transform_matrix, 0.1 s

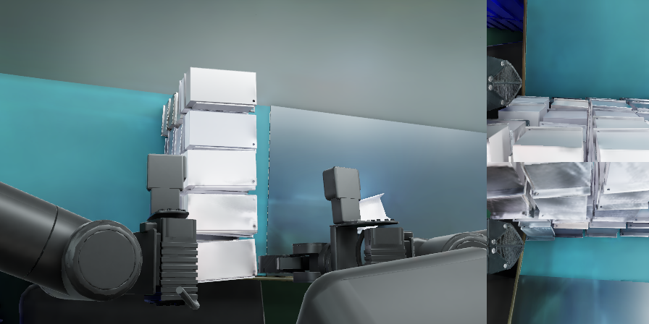R 137 -103 74, 1 31 -95, -6 -95 -31, 0. L 152 82 86, 0 -5 -100, -6 -100 5, 0. Camera 146 206 967, 16 -30 -94, -6 -96 29
right matrix: 0.998 -0.061 0.015 0.137 -0.063 -0.950 0.307 -0.103 -0.005 -0.307 -0.952 0.074; gripper: 0.000
left matrix: 0.998 -0.064 -0.005 0.152 -0.064 -0.997 -0.052 0.082 -0.001 0.052 -0.999 0.086; gripper: 0.000

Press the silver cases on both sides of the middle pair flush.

right matrix: 0.998 -0.065 0.016 0.167 -0.067 -0.951 0.300 -0.111 -0.004 -0.301 -0.954 0.074
left matrix: 0.998 -0.064 -0.006 0.181 -0.064 -0.997 -0.052 0.082 -0.002 0.052 -0.999 0.086
